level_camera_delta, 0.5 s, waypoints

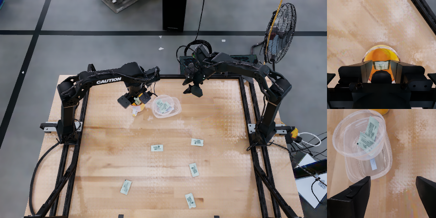R 107 913 537, -61 78 -13, -2 16 99, 49. L -140 933 495, -13 99 11, 67 0 75, 37. Camera 1039, 0 91 42, 100 0 0

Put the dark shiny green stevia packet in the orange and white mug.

R500500500500500500501 L500512500500500500515
